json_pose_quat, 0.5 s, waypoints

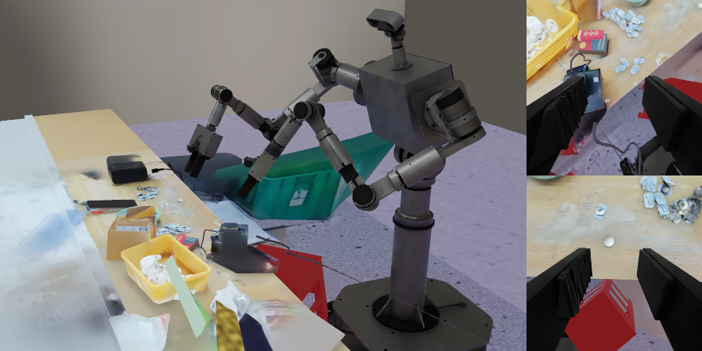R 587 -327 102, 46 6 -89, 12 -99 -1, 43. L 527 108 185, 46 -31 -83, -55 -84 1, 52. Camera 1035 1682 831, -32 -88 -34, -94 34 0
{"right": {"position": [0.587, -0.327, 0.102], "rotation": [0.018, -0.969, -0.060, -0.239], "gripper": 0.043}, "left": {"position": [0.527, 0.108, 0.185], "rotation": [0.085, 0.917, -0.273, 0.277], "gripper": 0.052}}

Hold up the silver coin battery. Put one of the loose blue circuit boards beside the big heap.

{"right": {"position": [0.637, -0.309, 0.069], "rotation": [0.023, -0.958, -0.067, -0.277]}, "left": {"position": [0.576, -0.001, 0.116], "rotation": [0.113, 0.891, -0.304, 0.319]}}
